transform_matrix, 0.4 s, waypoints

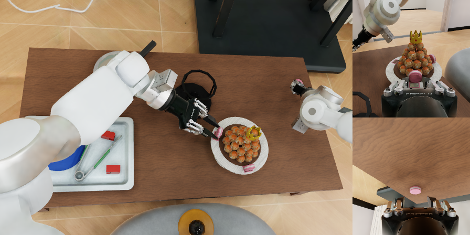R 626 -444 264, 66 -39 -64, 51 86 0, 51. L 436 -75 334, -35 -83 -44, -92 39 0, 32. Camera 158 198 1068, 39 -20 -90, -10 -98 18
right matrix: -0.552 0.513 0.657 0.626 0.327 0.859 -0.395 -0.444 -0.767 -0.003 -0.642 0.264; gripper: 0.051
left matrix: -0.173 -0.921 -0.350 0.436 -0.400 0.390 -0.829 -0.075 0.900 -0.003 -0.436 0.334; gripper: 0.032

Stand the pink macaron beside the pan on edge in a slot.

right matrix: -0.556 0.503 0.661 0.626 0.322 0.864 -0.387 -0.444 -0.766 -0.003 -0.643 0.264; gripper: 0.052
left matrix: -0.179 -0.917 -0.357 0.435 -0.410 0.400 -0.820 -0.075 0.894 0.000 -0.448 0.333; gripper: 0.030
